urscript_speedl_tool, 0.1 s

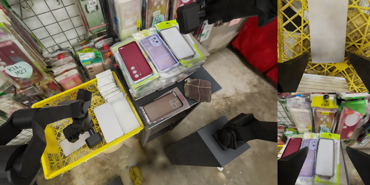R 157 267 392, -36 63 68, 88 -1 47, 86. L -230 668 135, -11 99 -9, -58 1 82, 85. Camera 752, 0 89 45, 100 0 0

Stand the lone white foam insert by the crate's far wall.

speedl(in_tool([0.000, 0.000, 0.000, 0.00, 0.00, 0.00]), a=5) # right
rq_move(1) # right
speedl(in_tool([0.000, 0.000, 0.000, 0.00, 0.00, 0.00]), a=5) # left
rq_move(19) # left
